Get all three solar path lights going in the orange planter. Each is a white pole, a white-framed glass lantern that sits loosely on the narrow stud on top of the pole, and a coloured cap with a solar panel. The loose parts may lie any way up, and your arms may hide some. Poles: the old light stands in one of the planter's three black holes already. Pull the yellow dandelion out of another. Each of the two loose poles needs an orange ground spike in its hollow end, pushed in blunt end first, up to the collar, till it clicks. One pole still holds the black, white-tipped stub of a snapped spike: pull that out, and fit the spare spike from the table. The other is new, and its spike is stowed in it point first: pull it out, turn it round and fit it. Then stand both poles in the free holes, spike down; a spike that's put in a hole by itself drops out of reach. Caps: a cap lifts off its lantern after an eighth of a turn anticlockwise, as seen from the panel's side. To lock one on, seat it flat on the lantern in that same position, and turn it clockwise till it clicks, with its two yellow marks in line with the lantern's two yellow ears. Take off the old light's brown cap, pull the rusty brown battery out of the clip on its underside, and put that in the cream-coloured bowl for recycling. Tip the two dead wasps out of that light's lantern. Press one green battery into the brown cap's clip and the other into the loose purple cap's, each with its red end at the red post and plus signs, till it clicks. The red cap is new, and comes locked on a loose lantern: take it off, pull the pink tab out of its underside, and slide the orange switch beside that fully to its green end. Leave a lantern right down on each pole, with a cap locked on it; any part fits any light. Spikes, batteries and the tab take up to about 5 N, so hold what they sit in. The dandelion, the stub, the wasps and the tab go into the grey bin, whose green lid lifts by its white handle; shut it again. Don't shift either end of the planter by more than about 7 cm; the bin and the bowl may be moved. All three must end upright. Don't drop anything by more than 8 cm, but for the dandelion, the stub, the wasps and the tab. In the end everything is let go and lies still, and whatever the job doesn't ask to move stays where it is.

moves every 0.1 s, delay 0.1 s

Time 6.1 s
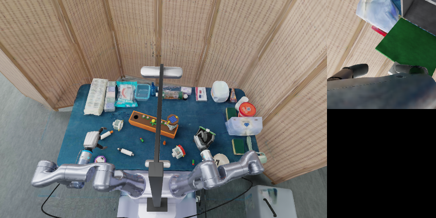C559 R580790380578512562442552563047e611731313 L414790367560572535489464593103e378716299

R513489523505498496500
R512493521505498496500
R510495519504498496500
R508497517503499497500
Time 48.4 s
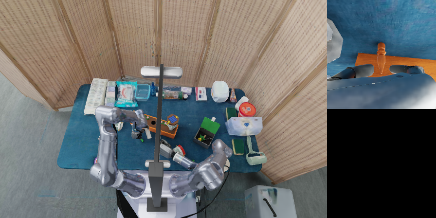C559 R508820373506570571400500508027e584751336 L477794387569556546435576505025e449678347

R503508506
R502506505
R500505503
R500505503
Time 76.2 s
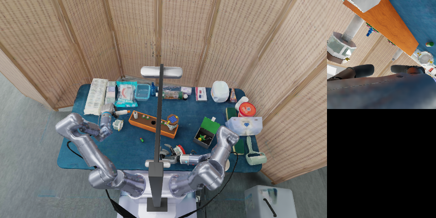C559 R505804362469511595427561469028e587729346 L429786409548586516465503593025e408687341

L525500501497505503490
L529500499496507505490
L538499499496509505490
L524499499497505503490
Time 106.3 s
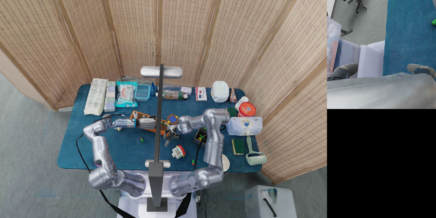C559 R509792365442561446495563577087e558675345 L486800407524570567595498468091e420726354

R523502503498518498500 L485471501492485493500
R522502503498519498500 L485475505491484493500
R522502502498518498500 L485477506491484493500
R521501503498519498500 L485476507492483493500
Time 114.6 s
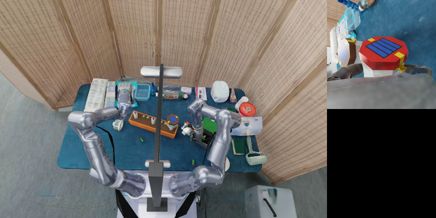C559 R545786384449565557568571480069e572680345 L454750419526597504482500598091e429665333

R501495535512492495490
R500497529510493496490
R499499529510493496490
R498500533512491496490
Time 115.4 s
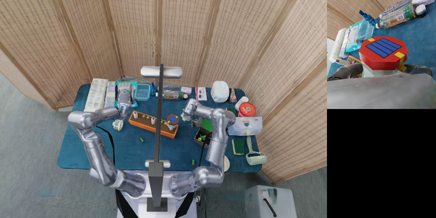C559 R545784409444552564576562516069e567682348 L454750419526597504482500598091e429665333

R489499524510491497490
R485500529512489497490
R486500521509491498490
R484500519509491499490
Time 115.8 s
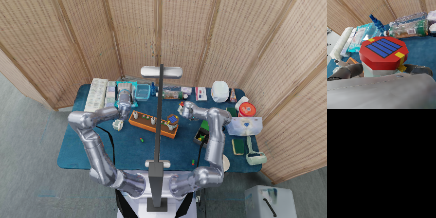C559 R541784418438546564576556533069e564685350 L454750419526597504482500598091e429665333

R478500523511488498490
R480501517508490498490
R479500517508490499490
R477499522511489499490
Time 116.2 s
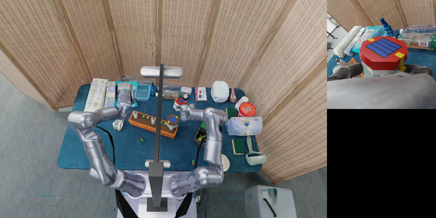C559 R533784427430538560571549551069e560689353 L454750419526597504482500598091e429665333

R478500518509490499490
R477501514508489498490
R473500516510488498490
R477500512508490499490
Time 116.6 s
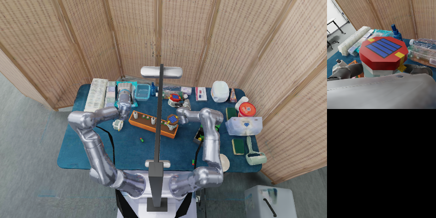C559 R523784434422532554563539567069e558694355 L454750419526597504482500598091e429665333

R476500508507490499490
R470498509509487499490
R473498506507489500490
R473499503506489500490
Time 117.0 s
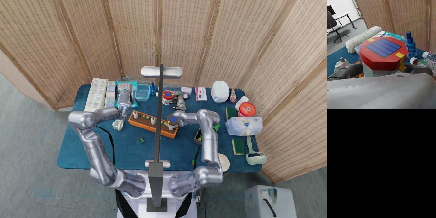C559 R512784438415527545551530580069e556700357 L454750419526597504482500598091e429665333

R469498502508488499490
R469498500507489500490
R470499498506489500490
R468498499507487499490
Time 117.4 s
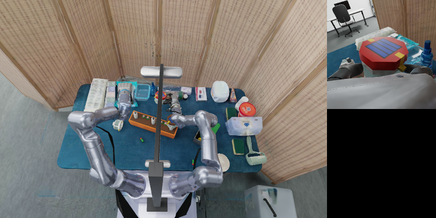C559 R501783438409523533538522590069e555706358 L454750419526597504482500598091e429665333

R468498497506488500490
R469498495506488500490
R467497493506487499490
R473498494505489499490
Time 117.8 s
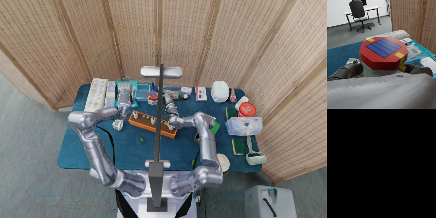C559 R488782437404522519522513597069e554711358 L454750419526597504482500598091e429665333

R473498491505489500490
R470497488505488499490
R479498490503491499490
R481498490503492499490
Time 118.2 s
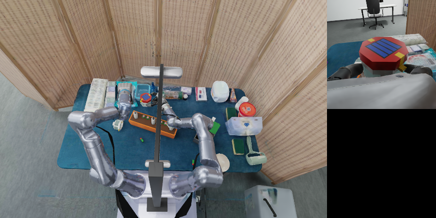C559 R477782433403522505506507600069e553715358 L454750419526597504482500598091e429665333

R479497488504490499490
R475498484503489499490
R478498486503490499490
R481497488502492499490
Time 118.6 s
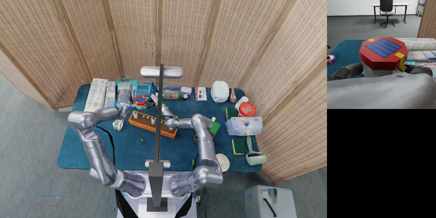C559 R469781428403524492493502600069e552716358 L454750419526597504482500598091e429665333

R484498489502493499490
R490498494502496500490
R492499495501497500490
R492499495501496500490
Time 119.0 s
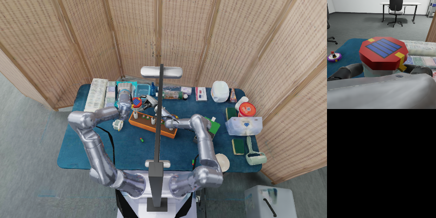C559 R463781424404525485485500599069e551717358 L454750419526597504482500598091e429665333

R493498496501497500490
R495499497501498500490
R494499497501498500490
R495499498
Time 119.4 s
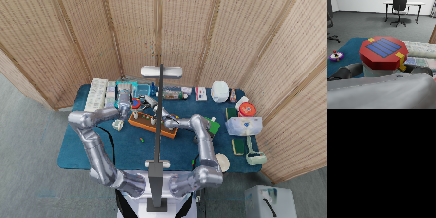C559 R461781422405526482481498598069e551718358 L454750419526597504482500598092e429665333

R496500498500498500490
R495500497
R497503498
R498505499
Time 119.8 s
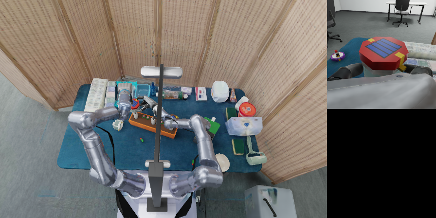C559 R459781421406526480479498598069e550719358 L454750419526597504482500598092e429665333

R499503500
hold
hold
R500499502
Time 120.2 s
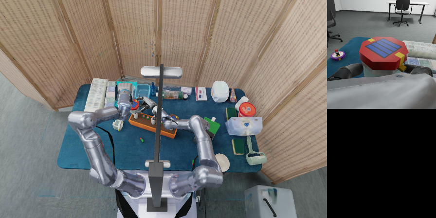C559 R459783421406526480478498598069e550720358 L454750419526597504482500598092e429665333

hold
hold
hold
hold
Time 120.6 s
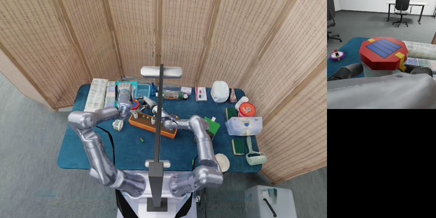C559 R459782422406526480479498598069e550720358 L454750419526597504482500598092e429665333

R501505498501500500490
R502510497
R502511498
R501509500
R501506501
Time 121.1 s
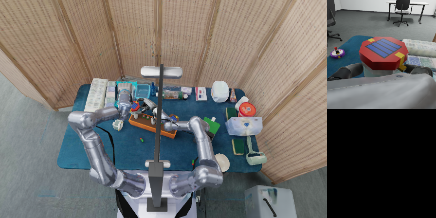C559 R459786421406526480478497598069e550723358 L454750419526597504482500598092e429665333

R500506500
R500505501
R500506500
R500506500
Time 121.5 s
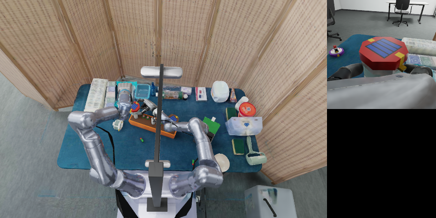C559 R459788421406526480479497598069e550726357 L454750419526597504482500598092e429665333

R500506500
R500504500
hold
hold
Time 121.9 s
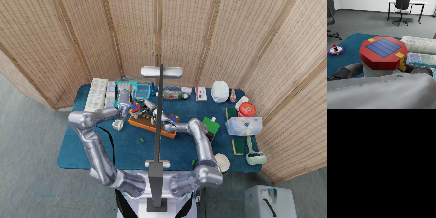C559 R459790421406526480479497598069e549728357 L454750419526597504482500598092e429666333

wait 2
L500511500
L500522500500499500500
L499530497
L499530498499499501500
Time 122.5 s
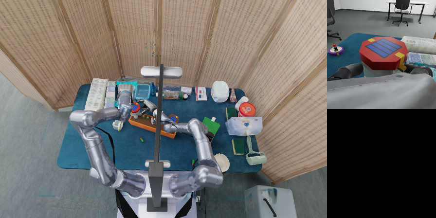C559 R459790421406526480479497598069e549728357 L454755420526596505481500598092e430668336

L498528499
L499526498
L499522498
L500519498500499501500
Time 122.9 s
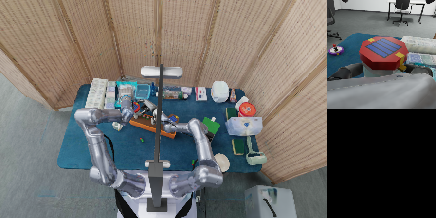C559 R459790421406526480479497598069e549728357 L453765420526596506480500598092e431672342

L500511499
L501510499
L500510500
L500508499
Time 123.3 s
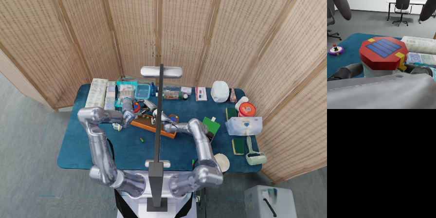C559 R459790421406526480479497598069e549728357 L453770420525597506479499598092e432675344

L500506499
L501506500
L501508499
L500508500
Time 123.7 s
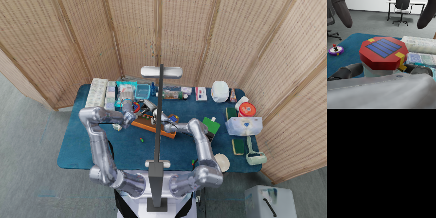C559 R459790421406526480479497598069e549728357 L453772420525597506479499598092e433677346

L500508500
L500508500
L500505500
L499502500
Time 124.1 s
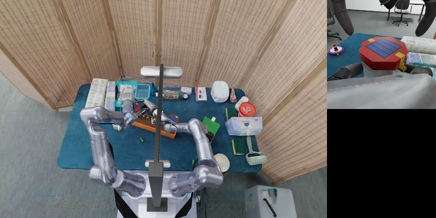C559 R459790421406526480479497598069e549728357 L454775420525597506479499598092e433679347

L500501500
hold
L501506500
L502510500
L501512500
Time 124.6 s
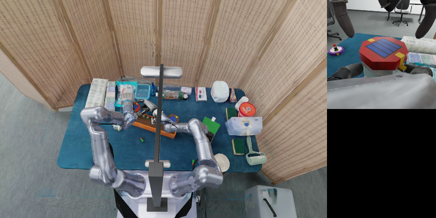C559 R459790421406526480479497598069e549728357 L454776420525597506479499598092e433680348

L501510500
L501508500
L501507500
L501507500
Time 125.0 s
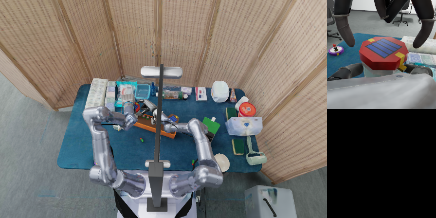C559 R459790421406526480479497598069e549728357 L454779420525597506479499598092e434682350

L501507500
L501507500
L500507500
L500504500
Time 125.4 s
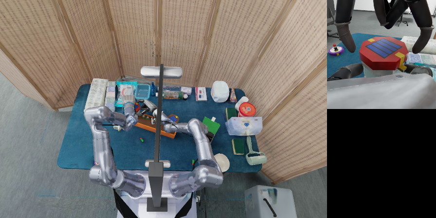C559 R459790421406526480479497598069e549728357 L455782420525597506479499598092e435684351

L500502500
hold
hold
L499501499499500499460
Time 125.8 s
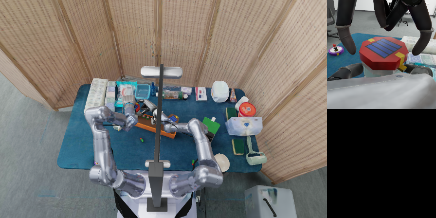C559 R459790421406526480479497598069e549728357 L455782420525597506479499598092e435685351

L499501499499500499460
L499500500500500500460
L500500500500500500460
L500500500500500500460
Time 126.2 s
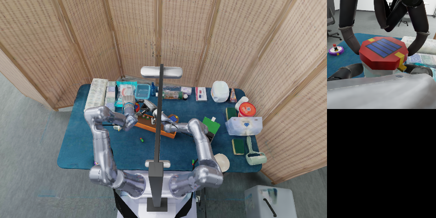C559 R459790421406526480478497598069e549728357 L455783420526596505479500598073e435685351

L500500500500500500460
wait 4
R500500500501502500490 L500500500500493500490
R500500500501505500490 L500500500500486500490
R501500499500506500490 L501500500500484501490
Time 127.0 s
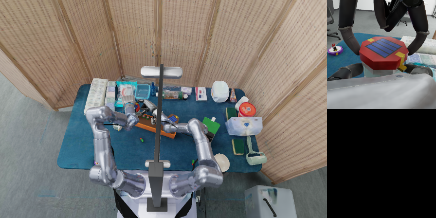C559 R459790421405527482480496598069e549728357 L455783420526596507473500596073e437685352

R501499499499506500490 L501500500500484501490
R501499500500506500490 L501500500500484500490
R500499500500506500490 L500500500501484500490
R500500499500506501490 L501500500500484500490
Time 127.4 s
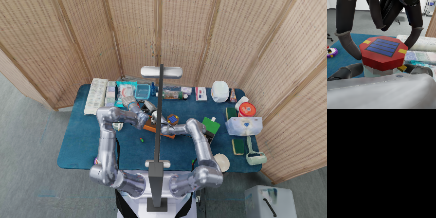C559 R459790420404527490489497599069e546726357 L455783420523596513451500587073e446688353

R500500499500505501490 L501501500500484500490
R500499500500505500490 L501500501500483500490
R499499499500506500490 L500500500500483500490
R500499499500504501490 L500500500501490500490
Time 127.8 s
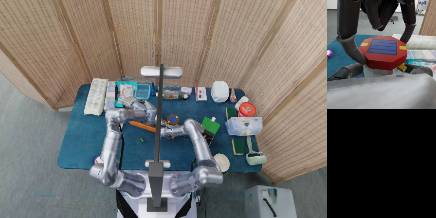C559 R460790420404527497496497600069e544727357 L455783420520596517432501573073e454693354

hold
L500497499
L500493499
L500487499
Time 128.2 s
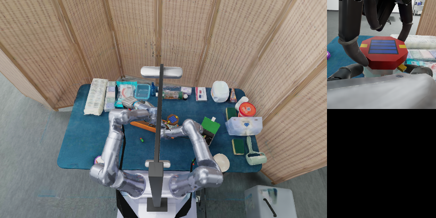C559 R459790420404526499498497600069e543727356 L455782420519596519428500570073e456695355

L501484500
L501488500
L501490501
L501490500
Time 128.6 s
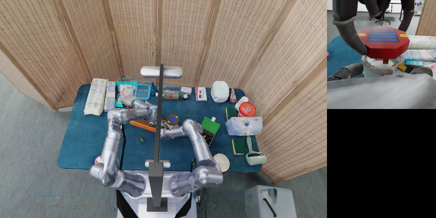C559 R460790420403526500499496600069e543727356 L455777420518597519428500569073e455692354

L501489500
L501491500
L501492500
L501491501
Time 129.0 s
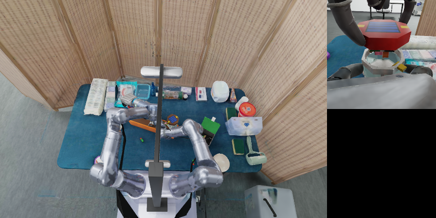C559 R460790420403526500499496600069e543727356 L455774420518597519428500569073e454690353

L501491501
L501494501
L501497500
hold
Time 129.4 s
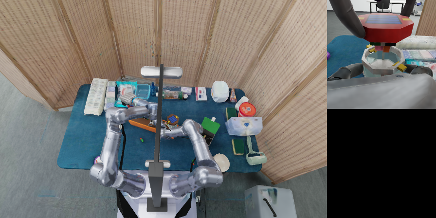C559 R460790420403526499499497600069e543727356 L455772420518597519428500569073e454689353

hold
L501498501
L501499501
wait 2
R500500500500500500531
R500500500500500500531
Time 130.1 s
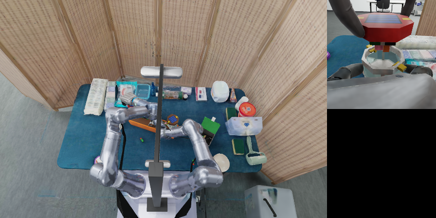C559 R460790420403526499498497600069e543727356 L455772420518596519428500569073e454689353

R500500500500500500523
R500500500500500500506
hold
hold
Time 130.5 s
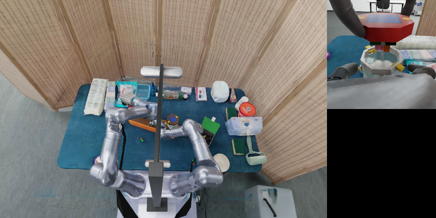C559 R460790420403526499499497600087e544726357 L455772420518596519428500569073e454689353

hold
R510494500 L493498509504501500490
R520488500 L485496519508501501490
R516481493499498501500 L475495523510501502490
R505479482497495502500 L474495525511501502490
R499478476497494503500 L473496526511502502490
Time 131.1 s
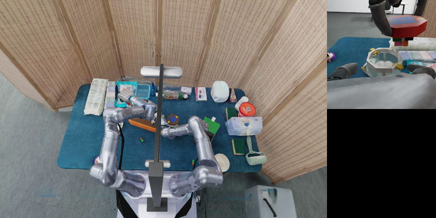C559 R464785417403525497496498600087e549721358 L450769428519593531429491570073e451690353

R500487487498497502500 L483499515506501501490
R496489485498496502500 L485500511506502500490
R492485477496494503500 L486498517509504499490
R488482470495492504500 L479499518510504501490
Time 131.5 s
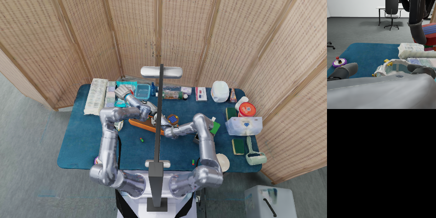C559 R463778409403521489489502599087e554716358 L444768436521588543432482571073e447691354

R493488481497495503500 L485500511506502501490
R495492479495496503500 L490502507504504500490
R496491472493494504500 L494502510507507497490
R494489465492493505500 L489503510508507497490
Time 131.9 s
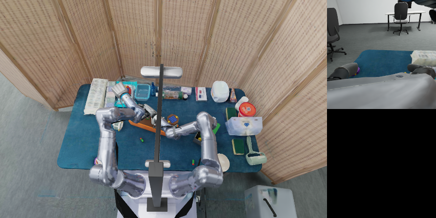C559 R460773399403515480481507598087e557712358 L440767442525582551436474573073e443693355

R497493479495496503500 L490503505505504499490
R499495477493496503500 L493502501504505498490
R501495471491495505500 L497500502506508496490
R500496466490494505500 L495502501505508496490
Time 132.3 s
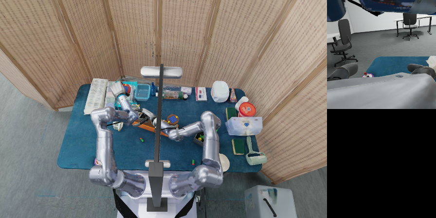C559 R458769388404507472473516595087e562710357 L439767445535575556442470576073e437695356

R507498467487496505500 L501503493504510493490
R513499467484498506500 L507502486504513490490
R510501479489499503500 L502503488502508495490
R514504484488500502500 L504503485501507494490
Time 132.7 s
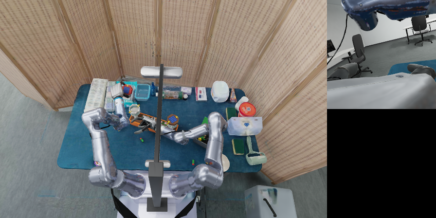C559 R461769375406494467467531589087e570711356 L442767443552566554451471582073e428696354

R522507484484503503500 L514500480502512489490
R529515486482505502500 L515503474500513488490
R531518493484507500500 L513503473499511489490
R524515498489505499500 L508502481499507493490
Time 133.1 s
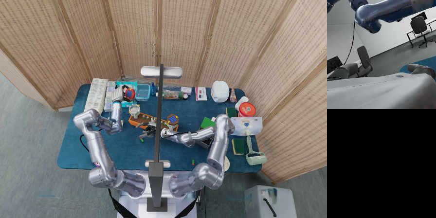C559 R470772370405484474469548582087e579711353 L449767435570555545461476589073e420696352

R521516499491505499500 L509501479499506492490
R523519500490506500500 L514500473498508489490
R521518500491506499500 L511502475498507491490
R518517501493505499500 L510501476498506492490
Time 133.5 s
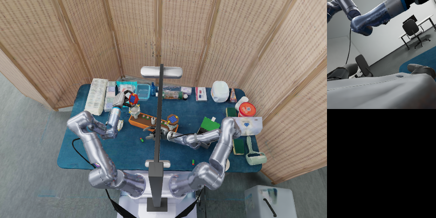C559 R479778370403481484476559577087e586713349 L454768425582546536469483593073e413697349

R517518501494505499500 L513500471497507490490
R517519501494505499500 L514501471497507490490
R514517501495504499500 L512504472497507491490
R514517501495504499500 L513506470496507490490
